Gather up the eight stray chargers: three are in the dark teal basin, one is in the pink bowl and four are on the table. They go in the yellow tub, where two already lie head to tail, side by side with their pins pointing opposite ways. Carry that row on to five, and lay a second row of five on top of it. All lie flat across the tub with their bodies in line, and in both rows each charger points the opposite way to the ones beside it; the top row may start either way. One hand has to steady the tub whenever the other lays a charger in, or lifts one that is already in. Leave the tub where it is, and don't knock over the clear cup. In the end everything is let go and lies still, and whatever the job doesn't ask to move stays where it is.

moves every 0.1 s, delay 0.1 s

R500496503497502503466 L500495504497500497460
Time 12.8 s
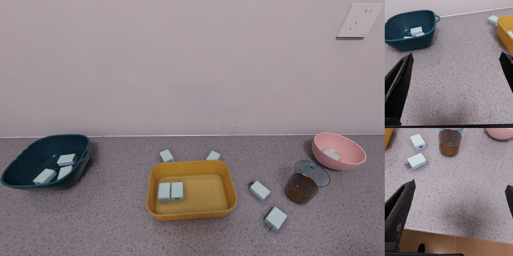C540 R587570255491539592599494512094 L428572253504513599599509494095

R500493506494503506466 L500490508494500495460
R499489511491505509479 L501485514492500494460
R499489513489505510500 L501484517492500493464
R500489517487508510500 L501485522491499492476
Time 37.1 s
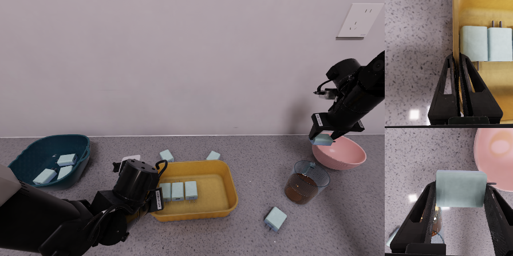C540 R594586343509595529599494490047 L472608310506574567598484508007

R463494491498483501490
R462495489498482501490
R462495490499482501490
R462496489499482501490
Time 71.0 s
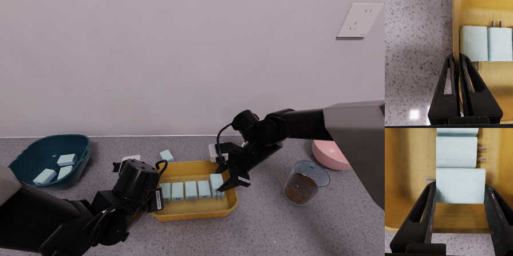C540 R519609320444583497493499600047 L472608310506574567598484508007

R500502499499500500516
R501500500499500500513
hold
hold
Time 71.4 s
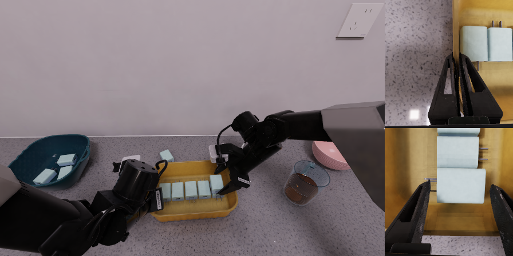C540 R519610320443582496493500600061 L472608310506574567598484508007

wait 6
R500490500500503499500
R500480500500506498500
R500480500500509497500 L500500500500500500516
R498481501501511498500 L500500500500500500516
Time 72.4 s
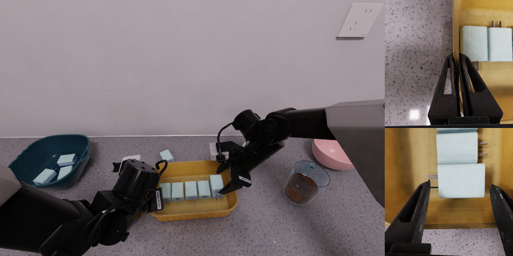C540 R520609320445584497497502600062 L472608310506574567598484508007

R498487499500512498465 L500500501500500500510
R499490498500512497465
R500489498500512497478 L500489501
R499488498501512498500 L500478501500500501500
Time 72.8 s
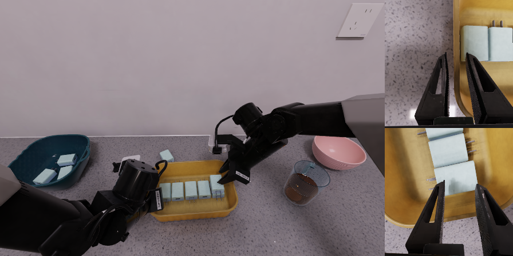C540 R520603320450586507518503598029 L471608309506574567598485508021

R500489497501512499500 L493469506500499500539
R501490496501512499500 L485467511500499500539
R502491496501512499500 L475475515500499501525
R501492496501512499500 L470481517500498500506
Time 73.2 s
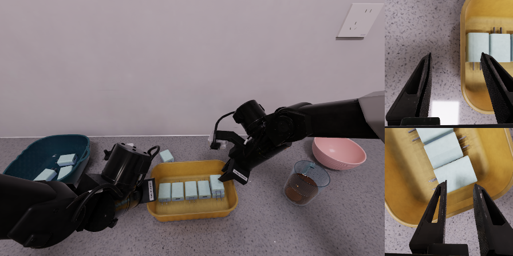C540 R521600320454587516536502593026 L467599311504576565599487509056

R502493496501512500500 L466487517499497500500
R502494495501512500500 L465490517499498501500
R503494495501513500500 L465491518
R503494495501512500500 L465493518500498501500
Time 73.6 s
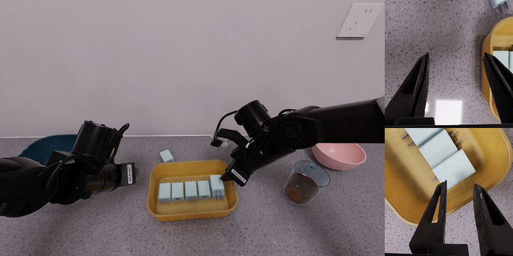C540 R522599319458588523551502586026 L456595316503577563599489510059

R503495495501512501500 L464495518499497501500
R503497495502513501500 L465496518499498501500
R503498495502512501500 L464497518499498502500
R502497494502512502500 L464499517499498502500
